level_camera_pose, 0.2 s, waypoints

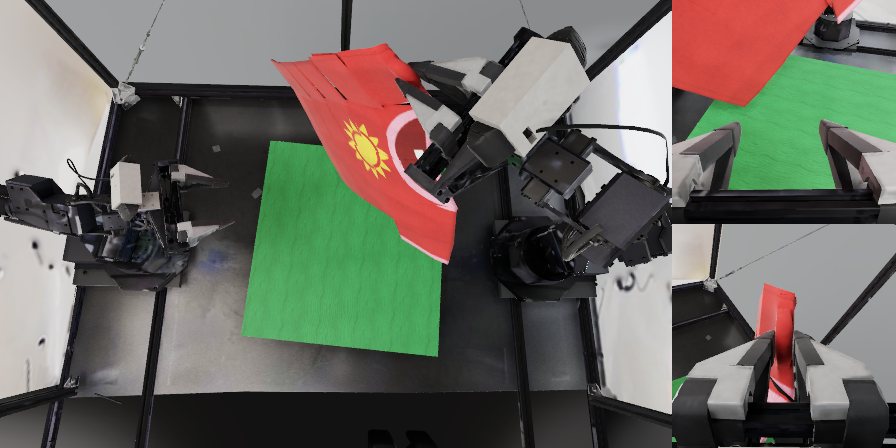R 75 341 226, -64 30 71, 61 -36 70, 12. L -185 645 188, 92 34 19, 20 0 -98, 60. Camera 962, 1 97 23, 100 -1 0
R519585307436530571561464570012 L454661297592534519520500402060

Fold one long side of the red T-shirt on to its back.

R520584307437528572563464569000 L454661297592535519520500402060
